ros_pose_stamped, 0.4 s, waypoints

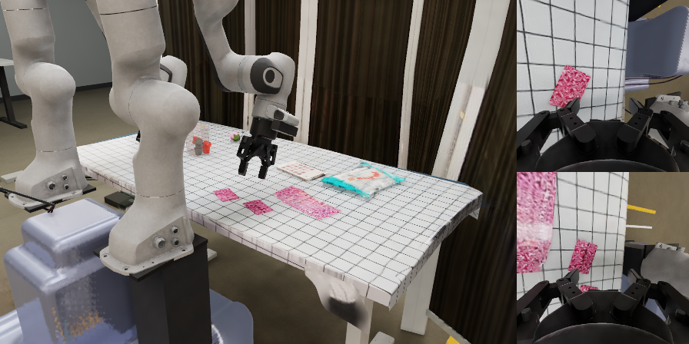R 270 -301 103, -41 0 -91, -91 0 41, 85. L 248 115 70, -41 -1 -91, -91 0 41, 85. Camera -533 -980 524, 72 59 -37, 63 -77 0
right_pose: {position: {x: 0.2696, y: -0.3012, z: 0.1025}, orientation: {x: 0.692, y: -0.691, z: -0.146, w: 0.148}}
right_gripper: {position: 0.0849}
left_pose: {position: {x: 0.2482, y: 0.1155, z: 0.0698}, orientation: {x: 0.691, y: -0.693, z: -0.144, w: 0.149}}
left_gripper: {position: 0.0849}

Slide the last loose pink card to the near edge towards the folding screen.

right_pose: {position: {x: 0.2696, y: -0.3011, z: 0.1025}, orientation: {x: 0.693, y: -0.691, z: -0.146, w: 0.148}}
left_pose: {position: {x: 0.2742, y: 0.1070, z: 0.1048}, orientation: {x: 0.691, y: -0.692, z: -0.146, w: 0.149}}
left_gripper: {position: 0.0850}
